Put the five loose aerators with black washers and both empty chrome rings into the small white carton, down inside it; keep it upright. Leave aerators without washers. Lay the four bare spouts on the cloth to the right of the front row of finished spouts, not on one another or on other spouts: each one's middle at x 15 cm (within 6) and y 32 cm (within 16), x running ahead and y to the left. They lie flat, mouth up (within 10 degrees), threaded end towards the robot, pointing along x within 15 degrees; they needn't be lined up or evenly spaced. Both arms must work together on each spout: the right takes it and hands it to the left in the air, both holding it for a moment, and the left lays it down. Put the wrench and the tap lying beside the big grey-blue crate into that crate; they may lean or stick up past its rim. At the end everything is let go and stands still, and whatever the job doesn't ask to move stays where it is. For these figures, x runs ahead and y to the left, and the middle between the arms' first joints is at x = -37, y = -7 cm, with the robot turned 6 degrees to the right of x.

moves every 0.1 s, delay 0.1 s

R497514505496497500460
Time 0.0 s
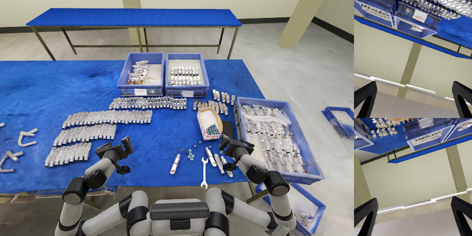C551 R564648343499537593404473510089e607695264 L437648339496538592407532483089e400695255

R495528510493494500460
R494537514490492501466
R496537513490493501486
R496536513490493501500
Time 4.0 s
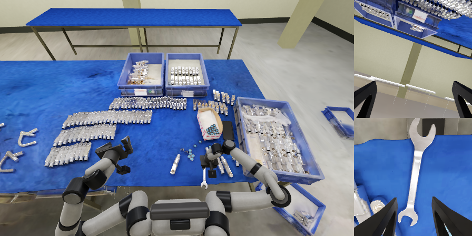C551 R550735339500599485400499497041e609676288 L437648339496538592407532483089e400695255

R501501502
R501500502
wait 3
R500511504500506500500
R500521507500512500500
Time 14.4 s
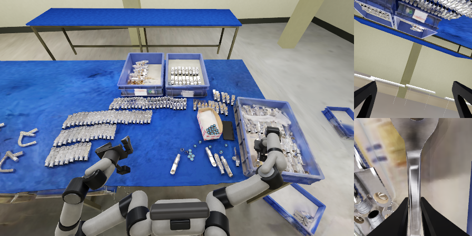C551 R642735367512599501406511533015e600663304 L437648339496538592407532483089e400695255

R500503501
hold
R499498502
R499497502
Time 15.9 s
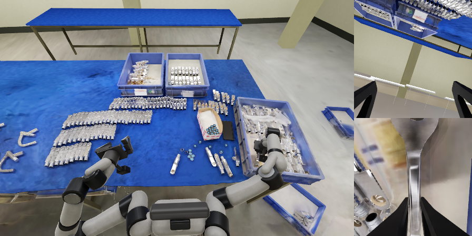C551 R642736367511599502406510534015e601664304 L437648339496538592407532483089e400695255

R500500500500500500526
R500500500500500500526
R500500500500500500522
hold
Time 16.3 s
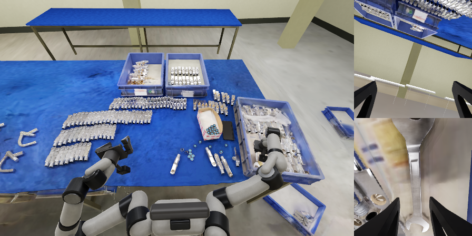C551 R642735367512599503406510534038e601664304 L437648339496538592407532483089e400695255

hold
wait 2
R500488500
R500473500500500499500
R500456505501497493500
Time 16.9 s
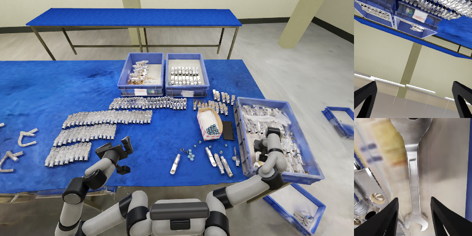C551 R641732368510599503406509534038e601661303 L437648339496538592407532483089e400695255

R501447509502495488500
R486460506503493490500
R474476501505493493500
R471490498504495497500e505478471
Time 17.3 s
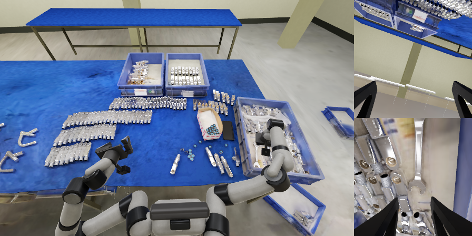C551 R636715371524596510406521526038e601652296 L437648339496538592407532483089e400695255

R471494498506495498500e503480473
R466494499507494497500
R462492502508494499500
R463496502507494498500
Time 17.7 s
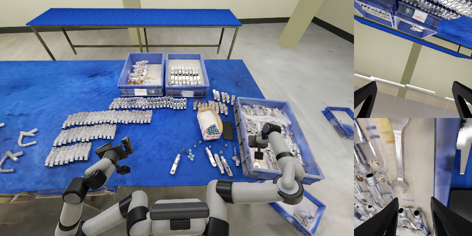C551 R624715369525595519405521522038e603645286 L437648339496538592407532483089e400695255

R463500501506493497500
R465503500504493497500
R475513503501494495500
R482522505498494494500
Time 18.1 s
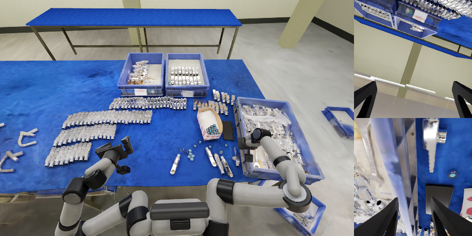C551 R611716369526592527404523515038e602642281 L437648339496538592407532483089e400695255

R482529504496493495500
R488523500497496498500
R495520500496497498500
R499518503497497497500
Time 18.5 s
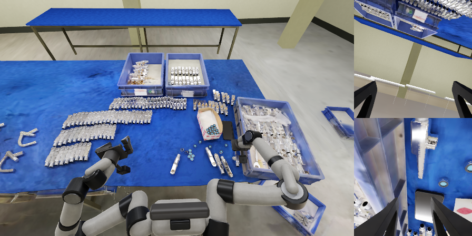C551 R606724372530592527404528508038e604648284 L437648339496538592407532483089e400695255

R499521501496498498500
R500522497495499498500
R500514500496499498500
R500513498496499499500
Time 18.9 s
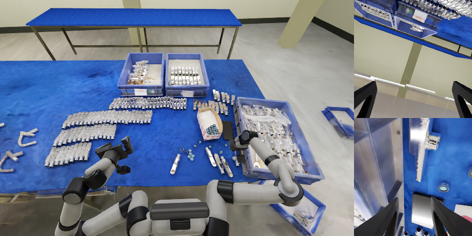C551 R604729374531591526405531504038e606653287 L437648339496538592407532483089e400695255

R502513496496499498500
R502512497496499498500
R501509499497499498500
R501510498497499499500
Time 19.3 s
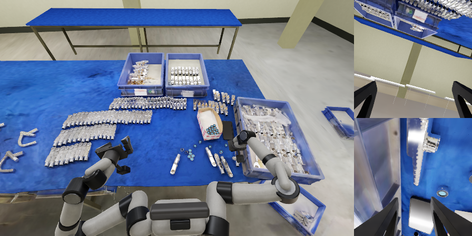C551 R605732374533591524406533503038e606655289 L437648339496538592407532483089e400695255

R499509497
R500504498
hold
hold
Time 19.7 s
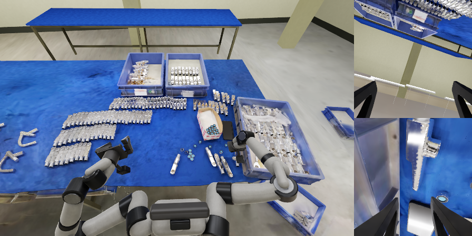C551 R605734374533592522406534501039e606657291 L437648339496538592407532483089e400695255

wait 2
R500516500
R500527501500501500500
R501531499
R505524500
R507516504
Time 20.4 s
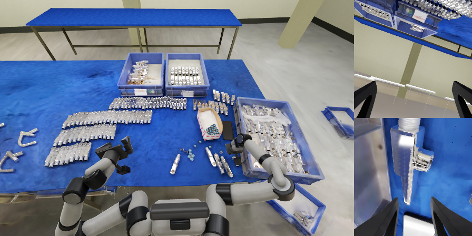C551 R605744374532592521405532502038e606660293 L437648339496538592407532483089e400695255

R507514504
R506513502
R505510502
R505508502
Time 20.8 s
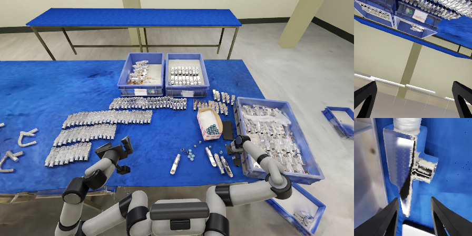C551 R607749375532592521405532502039e605662295 L437648339496538592407532483089e400695255

R504507502
R504505502
R503505502
R504506503
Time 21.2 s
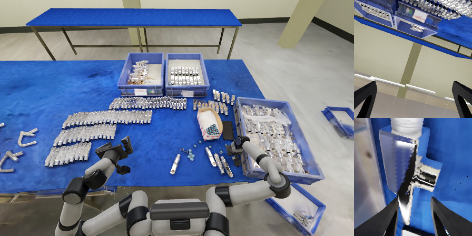C551 R607751375532592521405532502039e605662296 L437648339496538592407532483089e400695255

R503505502
R503502501
hold
hold
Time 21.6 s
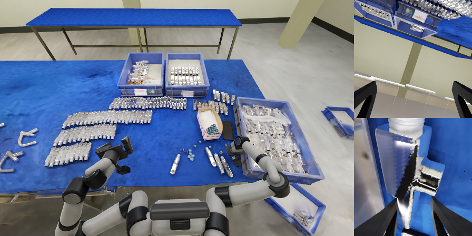C551 R608752376532592521405532502039e605663296 L437648339496538592407532483089e400695255

hold
hold
hold
hold
hold
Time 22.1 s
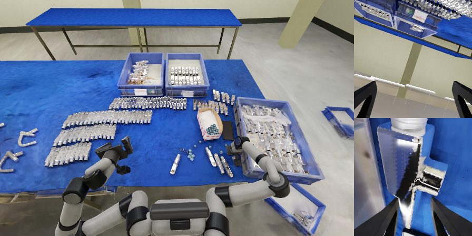C551 R608752376533592522406533502039e605663296 L437648339496538592407532483089e400695255

R503497500500501500461
R506495499500501500461
R505495499500501500475
R503498498499500500485
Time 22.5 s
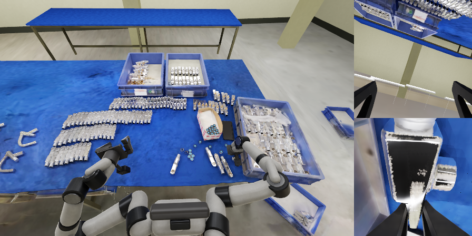C551 R609752376533592522406533503015e605663296 L437648339496538592407532483089e400695255

R502497500499500500485
R502497500500500499485
R501498500
R501498500
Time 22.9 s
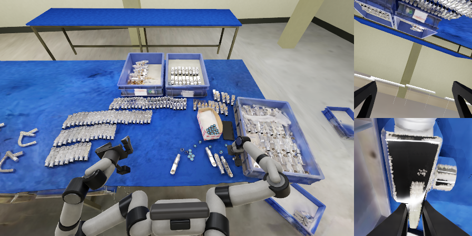C551 R609752376533592522406533503015e605663296 L437648339496538592407532483089e400695255

R501497500
R501498500
hold
hold
hold
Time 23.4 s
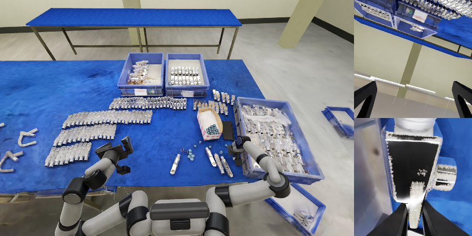C551 R610751376533592522406534503015e605661296 L437648339496538592407532483089e400695255

R497486500
R495471500
R493452503500503499490
R492442505500506497490
R494438504498508493490
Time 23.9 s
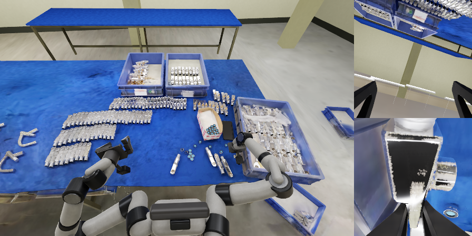C551 R607736376536591519407536506015e602654295 L437648339496538592407532483089e400695255

R497438503497510490490
R513444502498510490490e477467508
R526449502498508491490e484480505
R534470503500504495490
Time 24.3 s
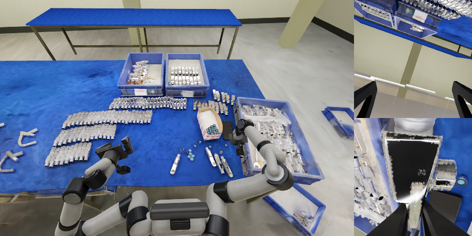C551 R612714376550586510414548516015e595642297 L437648339496538592407532483089e400695255

R533487503502500499490
R535497502502498501490
R521502500
R519502501502499502490
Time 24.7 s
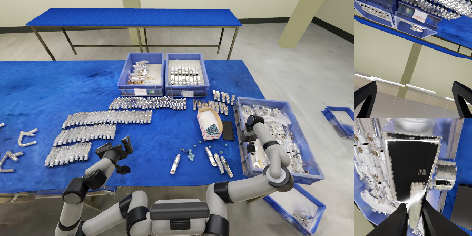C551 R624710377552585511415550516015e597645297 L437648339496538592407532483089e400695255

R527501503502497502490
R538501502503498502490
R522506499
R520511498500499504490
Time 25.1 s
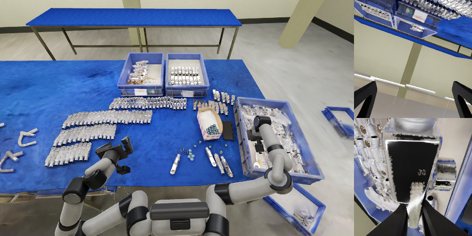C551 R636710378551585515414549514015e601653297 L437648339496538592407532483089e400695255

R526510501501498504490e501508504
R537509501502499503490e500505505
R526522501501499505490
R516529504501499506490
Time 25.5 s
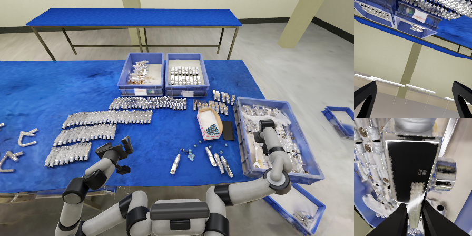C551 R646714378546587517411545513015e602657298 L437648339496538592407532483089e400695255

R511534502500500507490
R509524498499500504490
R503520499500500503490
R499517503501500504490
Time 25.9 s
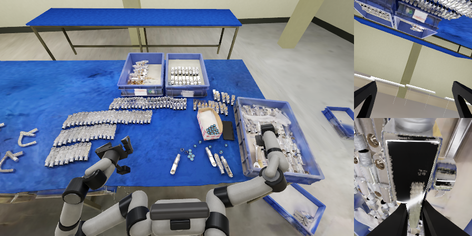C551 R651726378540590516409539512015e602661301 L437648339496538592407532483089e400695255

R497518504501501505490
R496517503500500505490
R496513505501500504490
R497509505502500503490
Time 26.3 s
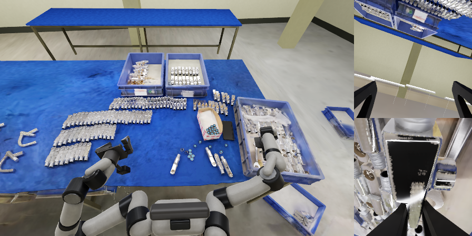C551 R651733378536592515407534513015e601664303 L437648339496538592407532483089e400695255

R497507505
R497506505
R497505504501500503490
R498505504501500503490
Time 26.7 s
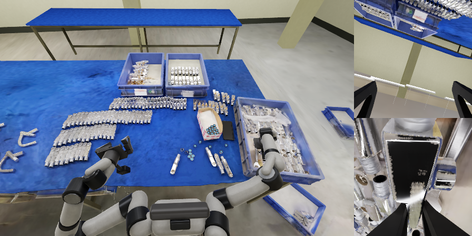C551 R650735378534593515406533513015e601665304 L437648339496538592407532483089e400695255

R497506504
R497505504
R498502504
R498499505
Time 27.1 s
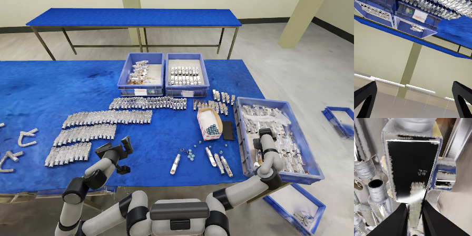C551 R650738378534593514406532513015e601666305 L437648339496538592407532483089e400695255

R498498505
R498498505
R498498505
R498499503
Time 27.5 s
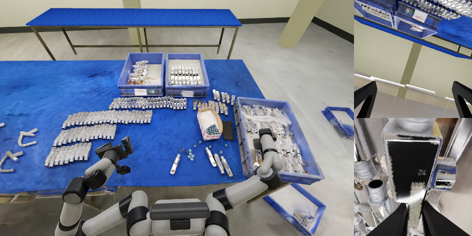C551 R650737378533593515406532513015e601666305 L437648339496538592407532483089e400695255

R498500502
hold
hold
hold
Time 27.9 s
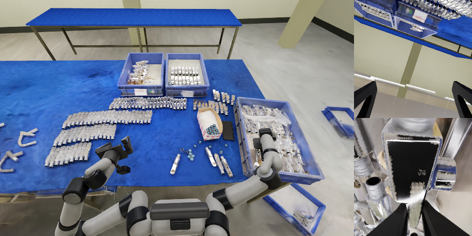C551 R650737379533593516406531513015e601666305 L437648339496538592407532483089e400695255

hold
R500500500500500501529
R500500500500500500529
R501500500500500500525
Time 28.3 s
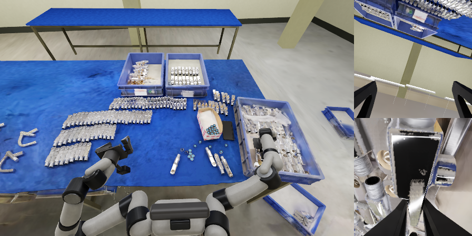C551 R649736379532593516406530513037e600666305 L437648339496538592407532483089e400695255

R501501499500500500506
R500502499
hold
hold
